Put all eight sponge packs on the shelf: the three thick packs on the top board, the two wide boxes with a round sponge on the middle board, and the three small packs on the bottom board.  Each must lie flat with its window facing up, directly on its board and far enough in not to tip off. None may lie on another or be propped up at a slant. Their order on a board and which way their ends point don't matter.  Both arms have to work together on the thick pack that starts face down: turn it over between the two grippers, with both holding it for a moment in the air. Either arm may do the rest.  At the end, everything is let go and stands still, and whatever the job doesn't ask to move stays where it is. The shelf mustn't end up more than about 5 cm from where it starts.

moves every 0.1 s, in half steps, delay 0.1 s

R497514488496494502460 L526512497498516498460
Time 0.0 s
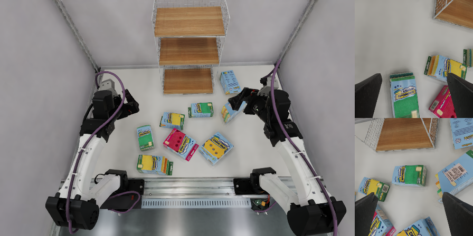C561 R561672365469533589590541516087 L440678366508553584594469511086

R496528477491490505460 L555522492496532496460
R493538467489484507460 L578532488494546495460
R490540461489482509460 L594532488495554493460
R484536458489478509460 L602530489497560494460
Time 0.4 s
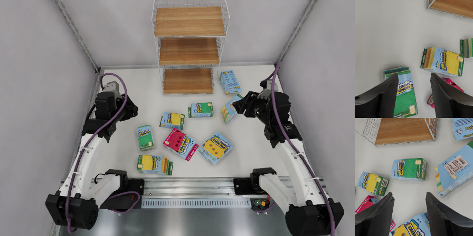C561 R561677362465537586588545516027 L447683364520557580594467500028

R483536456489476509473 L602526489499560492472
R483538456489474509495 L602526489501562492494
R483540456489474509500 L602524489501562492500
R481540456489474509500 L602522487503562490500
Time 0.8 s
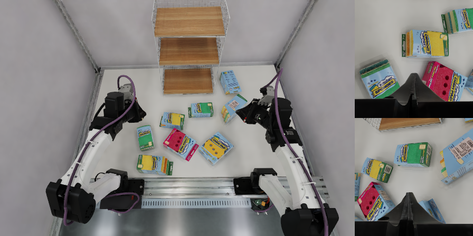C561 R560684356457541580584550520000 L460689362542560568590463477000

R481538456489474509500 L602522487503562490500
R481538454489472509500 L602522483503562490500
R481538454489472509500 L602520483501564490500
R481538454489472509500 L602518483501564488500
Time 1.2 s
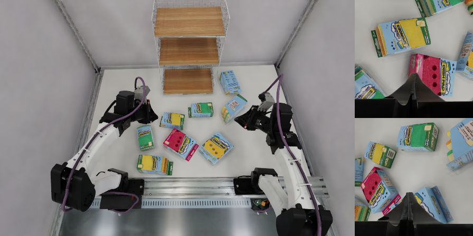C561 R559690351449544574580555523000 L474695360560561552580458456000

R479538452489472509500 L600514485503564486500
R481538452491472511500 L602502487506562485500
R481538452491472511500 L606492491510564483500
R481538450491472511500 L607484493510564481500
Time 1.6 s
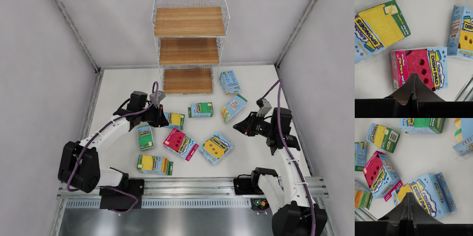C561 R558697345441546566575560525000 L487704357573562529565452441000

R479536450491472511500 L607488493510564479500
R481536450491472511500 L604492489508564481500
R481538450489472513500 L602496487506564481500
R481540450487472513500 L602496485504564480500
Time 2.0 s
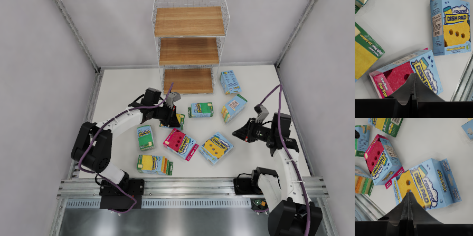C561 R557703339434547558571564529000 L501708356581559507544448426000

R479540450488472515500 L599498478502564480500
R479536448490472515500 L596502472498564482500
R481534448490474515500 L592506468496564483500
R481530450492474515500 L584504467494560483500
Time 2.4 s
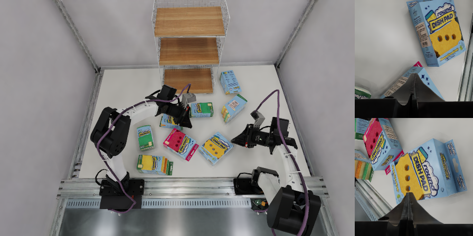C561 R556711333427549547566569530000 L515712356583554484520446418000

R481524456492476515500 L572502465494554485500
R482518460494478515500 L556498464491548487500
R483504470499484512500 L536488468493536489500
R485500474501488512500 L529486469493530489500
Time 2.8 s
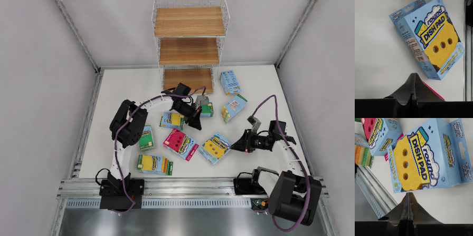C561 R556716329422550538561573530000 L525716354579551467501445417000

R484498476501488512500 L525486471491526489500
R484498478499490514500 L531486475491526489500
R486498478499490514500 L531488475491524491500
R486498480497492514500 L527488473491522491500
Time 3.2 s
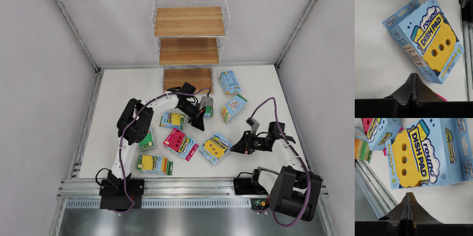C561 R555718327420549535560573533000 L528717354577550460493445417000

R486496480497492514500 L523484472491522491500
R486494480499492514500 L523482474491520491500
R486494480499494514500 L523482476491520491500
R488492483499494514500 L517482476491516491500
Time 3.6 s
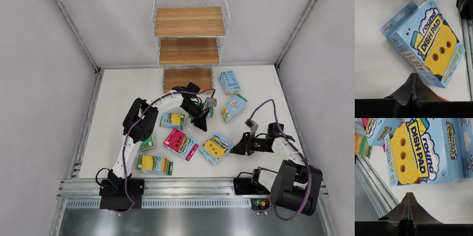C561 R555720326419549533558574533000 L531718353574549455487444418000

R487488487499496512500 L513480475491512493500
R487486489499496512500 L509478477493510493500
R487484491499498512500 L510476481493508493500
R487484491499498512500 L510476481493508491500
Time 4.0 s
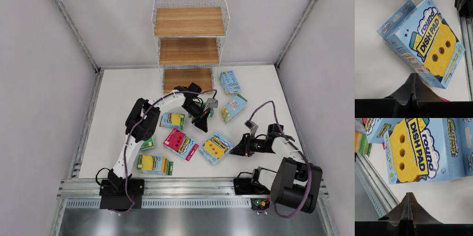C561 R555720325419549532558575533000 L531719352573549453485443419000

R489486493499498510500 L512476483493508491500
R490490495499498508500 L510480485495506491500
R494492497 L505488488494504495500
R498496500 L501496492
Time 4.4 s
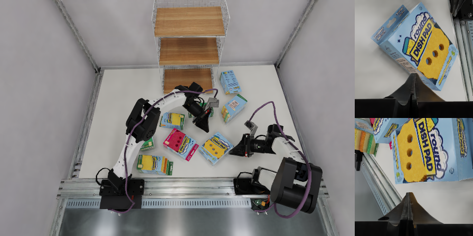C561 R554718324416545531554577533000 L533716350573546449481443420000

hold
hold
hold
L500502504
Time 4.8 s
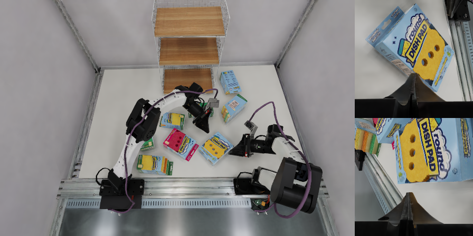C561 R553718324416544531553578533000 L533716350573545448480441422000

hold
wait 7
R502530504 L502530498
R499560506 L507560495502502500500
R500570504500502498500 L507572493
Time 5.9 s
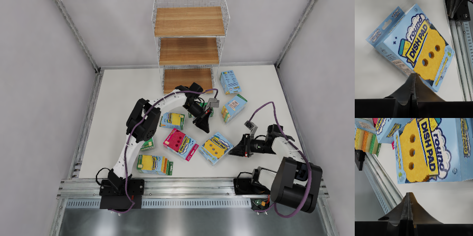C561 R553720325416544531553578534000 L533717350574544449480442421000

R498566504 L503578488
R501548510506502497500 L502568484
R496530522509502495500 L508544481
R487520525504502496500 L515528475
